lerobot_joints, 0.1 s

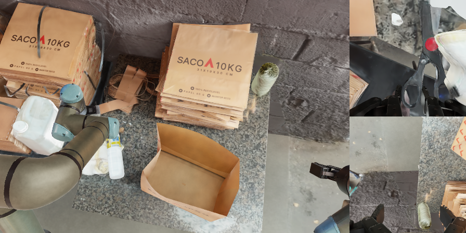R joints 45 -126 110 -95 -72 -41, 372 -369 423, 45 1 -89, 0 100 1, 87. L joints 94 -67 115 -136 -82 -109, 498 512 4, -6 12 -99, -92 -40 1, 32. Camera 92 22 1254, 39 7 -92, 18 -98 0
{"right_j1.pos": 44.8, "right_j2.pos": -126.0, "right_j3.pos": 110.4, "right_j4.pos": -94.7, "right_j5.pos": -71.5, "right_j6.pos": -40.6, "right_grip.pos": 100, "left_j1.pos": 94.0, "left_j2.pos": -66.7, "left_j3.pos": 115.1, "left_j4.pos": -136.1, "left_j5.pos": -82.4, "left_j6.pos": -109.0, "left_grip.pos": 36}

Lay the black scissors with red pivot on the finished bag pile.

{"right_j1.pos": 44.8, "right_j2.pos": -126.0, "right_j3.pos": 110.4, "right_j4.pos": -94.7, "right_j5.pos": -71.5, "right_j6.pos": -40.6, "right_grip.pos": 100, "left_j1.pos": 94.0, "left_j2.pos": -66.7, "left_j3.pos": 115.1, "left_j4.pos": -136.1, "left_j5.pos": -82.4, "left_j6.pos": -109.0, "left_grip.pos": 0}
